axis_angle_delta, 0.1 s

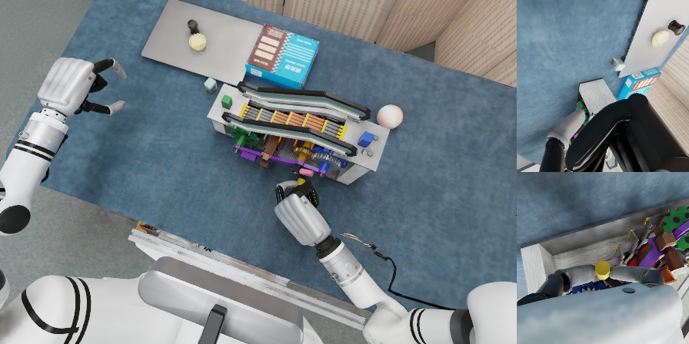R 294 -51 105, 78 13 -61, 8 95 31, 13, tips 3 101 116, -8 116 143, -14 81 85, -30 80 74, -46 82 66. L 346 371 188, 45 -56 -69, 88 16 45, 45, tips 10 91 129, 27 130 147, 22 86 74, 40 82 70, 57 84 62. Camera 138 -5 751, 24 8 -97, 33 -94 1

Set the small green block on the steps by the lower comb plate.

right position: -0.1 -0.9 1.0; rotation: 0.82 -0.43 0.37 0.1; gripper: 0.0; thumb: 0.0 0.0 0.0; little: 0.0 0.0 0.0
left position: 0.0 0.0 0.0; gripper: 5.2; thumb: 0.0 0.1 -0.1; index: 0.0 0.0 0.0; little: 0.0 0.0 0.0
